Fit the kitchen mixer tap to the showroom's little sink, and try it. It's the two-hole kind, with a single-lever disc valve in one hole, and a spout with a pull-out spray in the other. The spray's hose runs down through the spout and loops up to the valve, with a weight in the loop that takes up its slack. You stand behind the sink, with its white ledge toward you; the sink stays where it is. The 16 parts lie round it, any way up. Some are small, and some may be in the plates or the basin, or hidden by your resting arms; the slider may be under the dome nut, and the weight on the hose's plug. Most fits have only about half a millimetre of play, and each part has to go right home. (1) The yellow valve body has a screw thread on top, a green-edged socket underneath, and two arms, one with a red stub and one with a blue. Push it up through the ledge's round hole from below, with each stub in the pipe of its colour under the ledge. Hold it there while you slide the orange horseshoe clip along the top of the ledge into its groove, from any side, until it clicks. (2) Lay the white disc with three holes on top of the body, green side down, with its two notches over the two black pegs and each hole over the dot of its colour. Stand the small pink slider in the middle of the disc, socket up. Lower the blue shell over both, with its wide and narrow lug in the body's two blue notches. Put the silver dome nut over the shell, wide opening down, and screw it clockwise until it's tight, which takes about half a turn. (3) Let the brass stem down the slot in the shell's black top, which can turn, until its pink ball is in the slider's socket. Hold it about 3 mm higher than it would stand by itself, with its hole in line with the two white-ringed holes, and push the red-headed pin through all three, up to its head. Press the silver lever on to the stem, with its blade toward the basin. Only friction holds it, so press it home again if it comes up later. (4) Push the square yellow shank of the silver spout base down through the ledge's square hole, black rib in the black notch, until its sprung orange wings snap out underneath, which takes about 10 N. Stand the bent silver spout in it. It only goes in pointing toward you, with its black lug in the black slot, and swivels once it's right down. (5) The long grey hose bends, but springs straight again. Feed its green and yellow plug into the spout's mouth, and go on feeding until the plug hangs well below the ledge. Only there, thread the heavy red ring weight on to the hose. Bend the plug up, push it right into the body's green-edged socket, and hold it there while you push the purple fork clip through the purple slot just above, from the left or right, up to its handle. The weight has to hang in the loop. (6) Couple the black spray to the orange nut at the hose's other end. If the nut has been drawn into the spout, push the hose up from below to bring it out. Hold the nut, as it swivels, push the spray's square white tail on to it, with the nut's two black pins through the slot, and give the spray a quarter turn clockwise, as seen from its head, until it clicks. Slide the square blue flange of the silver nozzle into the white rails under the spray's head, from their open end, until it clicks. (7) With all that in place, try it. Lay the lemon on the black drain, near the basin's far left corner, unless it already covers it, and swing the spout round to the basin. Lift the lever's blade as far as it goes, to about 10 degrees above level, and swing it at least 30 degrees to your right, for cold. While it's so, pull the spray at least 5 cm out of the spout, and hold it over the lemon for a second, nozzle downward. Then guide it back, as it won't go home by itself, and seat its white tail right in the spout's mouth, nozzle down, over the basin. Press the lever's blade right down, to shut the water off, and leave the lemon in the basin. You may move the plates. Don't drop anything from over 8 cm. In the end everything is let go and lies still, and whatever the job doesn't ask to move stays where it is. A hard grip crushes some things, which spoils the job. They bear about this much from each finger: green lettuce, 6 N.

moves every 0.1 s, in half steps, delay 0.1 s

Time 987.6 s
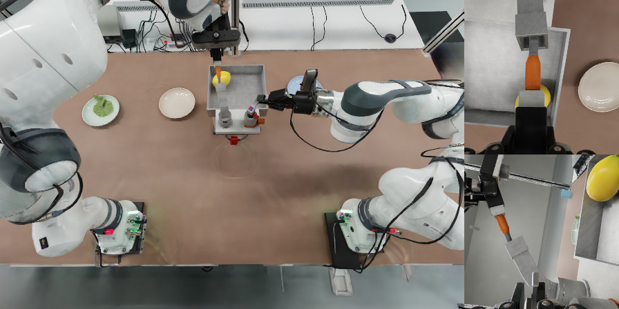C570 R520643354402513518517596521013e683636330 L486625386497598521401500489028e407575286

L511470528511500502490
L510470518509500501490
L509470512507500500490
L505470510507500500490
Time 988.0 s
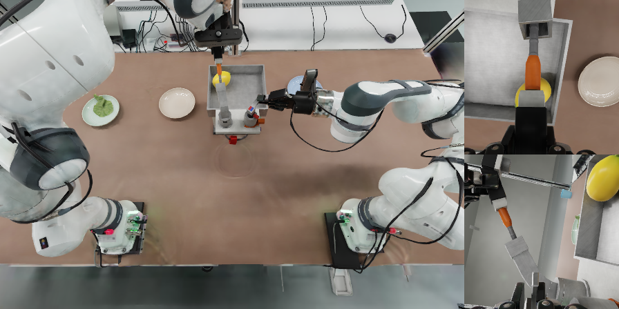C570 R520643354402513518517596521013e683636330 L486625389496597524401499488028e409577287

L504470509505500499490
L504470509
L504470509
L504472509505500499490
